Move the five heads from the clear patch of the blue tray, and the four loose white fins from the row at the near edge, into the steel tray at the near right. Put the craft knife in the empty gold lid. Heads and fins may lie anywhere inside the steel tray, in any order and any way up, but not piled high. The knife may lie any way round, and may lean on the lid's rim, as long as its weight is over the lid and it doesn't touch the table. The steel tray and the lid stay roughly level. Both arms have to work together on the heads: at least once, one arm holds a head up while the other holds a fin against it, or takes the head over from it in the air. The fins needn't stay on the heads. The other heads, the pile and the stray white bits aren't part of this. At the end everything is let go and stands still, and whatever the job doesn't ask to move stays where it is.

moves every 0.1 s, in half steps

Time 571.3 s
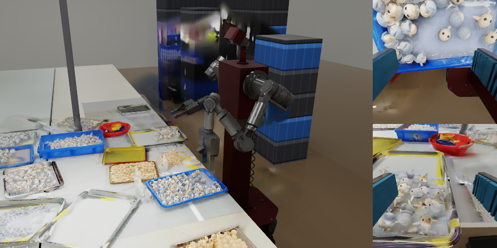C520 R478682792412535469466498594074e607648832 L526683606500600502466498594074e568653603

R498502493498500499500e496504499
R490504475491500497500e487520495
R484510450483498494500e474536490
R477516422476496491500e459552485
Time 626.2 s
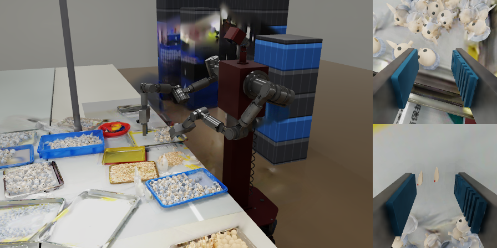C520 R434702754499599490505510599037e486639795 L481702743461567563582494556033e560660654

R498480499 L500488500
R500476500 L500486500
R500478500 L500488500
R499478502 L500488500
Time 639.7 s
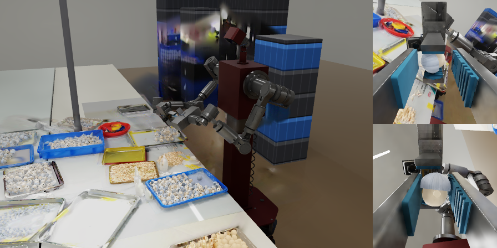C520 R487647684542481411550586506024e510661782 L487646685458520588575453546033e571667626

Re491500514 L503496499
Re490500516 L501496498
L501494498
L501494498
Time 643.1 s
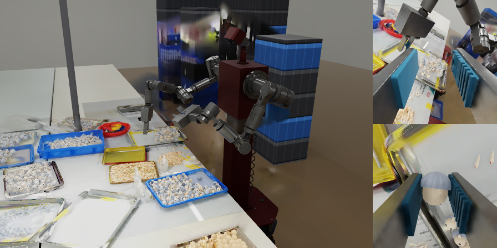C520 R436692734489599490512511599024e490638781 L487644684458520589576454546033e571666624

R488492510505502504490e498496499
hold
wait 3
L502506507497502501500e497498501
L503524527487510506500e488494504
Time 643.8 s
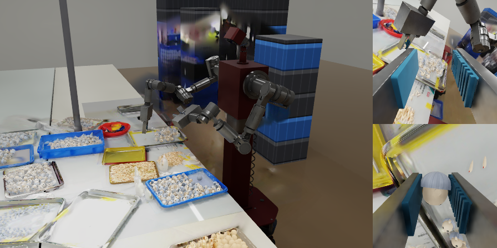C520 R435691735488599491512510599024e490637780 L488644685459521589577455546033e570665624

L508548550473522509500e475486510
L515572569463532514500e465480515
L526592582453542519500e459476519
L537610579445550523500e453470523
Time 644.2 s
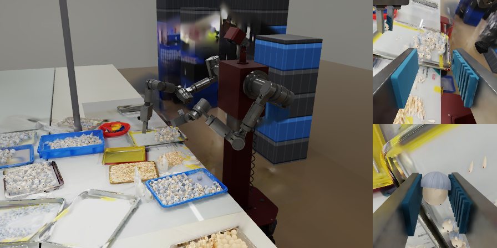C520 R435691735488599491512510599024e490637780 L492662700478545587592478534033e562661628

L546620566437558526500e449464528
L548624543432566531500e448458532
L544620514429572532500e449454535
L535610485430572530500e454452534
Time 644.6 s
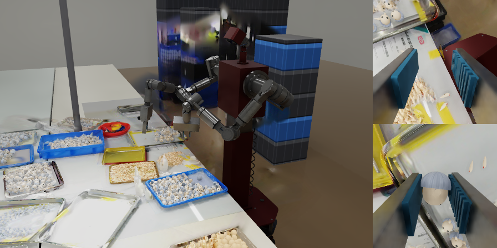C520 R435691735488599491512510599024e490637780 L502688706502581559599507488033e552652634

L521594459430570528500e460454534
L507572441433566527500e465456532
L493548431441558523500e473460528
L485528435450546516500e478466526
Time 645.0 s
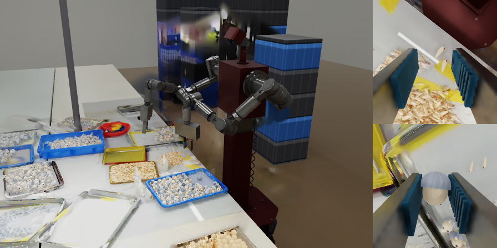C520 R435691735488599491512510599024e490637780 L503702694503599514581506441033e545644640

L483514447462534512500e484474522
L488504468478520507500e491486512
L496500488490506503500e496494505
hold
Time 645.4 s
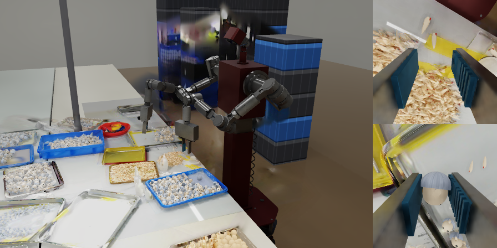C520 R435691735488599491512510599024e490637780 L501703688499600500572500431033e543641643

hold
hold
hold
R500512500 L501508503500500500482
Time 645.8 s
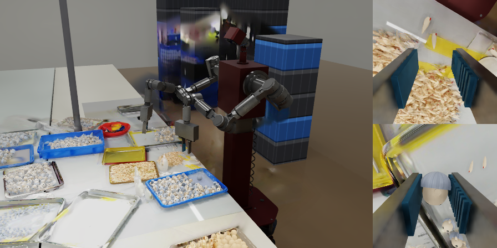C520 R435691735487599491513510599024e490637780 L501703688499600499572500431027e544641643

R500524500499502502490 L504516506500502500482
R500518500 L504512506500502500495
R501520503 L504512506e516524521
R500524500 L505516508e519530524
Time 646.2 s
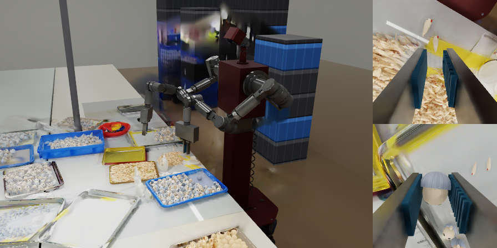C520 R435695734486599491513511599024e491639781 L501705689498600499572500431015e545643645

R500518500502502501490 L506514506
R500518500 L502512501
R500524500499502502490 L500516500
R500518500 L500512500
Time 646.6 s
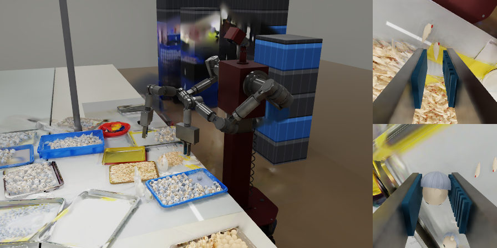C520 R435700735486599492514510598024e492641781 L501708690499600499572501431015e547646647

R500518500 L500508500e510514512
R500524500 L500508500e512516515
R500518500501502503490 L501506503
R499514502 L502504501
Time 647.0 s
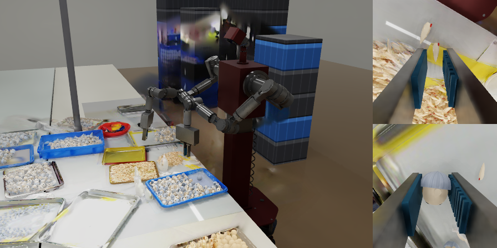C520 R434703735484598492515510598024e493643782 L501710689499600499572500431015e548647648

R502516501e496502511 L502504501
R502516501e494500511 L500504500
R499512502 L500504500
R500506500500500500514 L500502500500500500490
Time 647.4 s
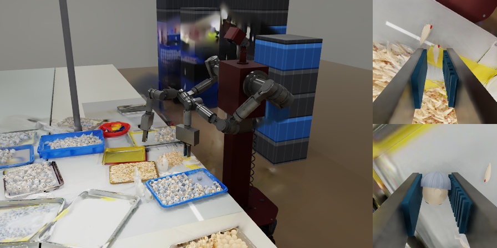C520 R435705735484598492515510598027e493643783 L501710690499600499572500431011e548648648

R500502500500500500510 L500500500500500500490
hold
hold
hold
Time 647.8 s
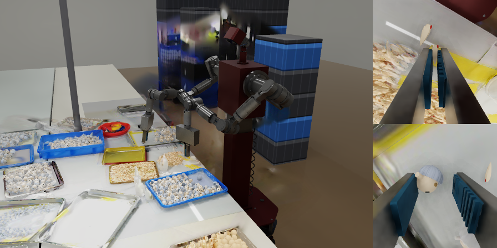C520 R435706735484598492515510598034e493643783 L501710690499600499572500431005e548648648

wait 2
R500488500 L500488500
R500476500 L500476500
R500480500 L500482500
R500480500500500500484 L499480502
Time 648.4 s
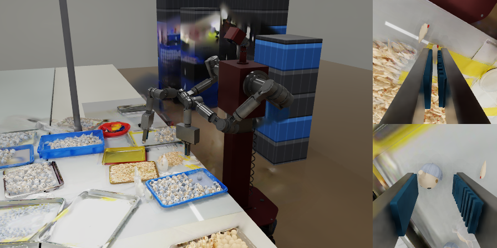C520 R435703735484598493515509598028e493643783 L502707689499600499572500430005e548647648

R500476500501500498484 L500474500
R500480500500500500495 L498480499
R500480500 L500482500
R500476500 L500476500
